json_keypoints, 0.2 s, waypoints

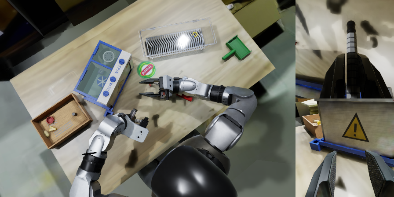R 267 -121 76, 75 66 -3, 66 -75 -1, 35. L 217 -13 65, -12 -33 -94, -22 93 -30, 13. Camera 149 -13 835, 10 -12 -99, -76 -65 0
{"right": {"points": [177.3, -200.6, 80.1, 249.4, -100.8, 76.6, 285.6, -142.1, 76.2]}, "left": {"points": [230.8, 26.6, 177.7, 213.4, 2.6, 60.3, 220.6, -27.8, 70.0]}}

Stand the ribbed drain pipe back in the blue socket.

{"right": {"points": [177.2, -200.6, 80.2, 248.8, -100.4, 76.6, 285.8, -142.4, 76.3]}, "left": {"points": [229.5, 30.1, 188.0, 231.7, 3.8, 70.5, 233.1, -15.2, 76.5]}}
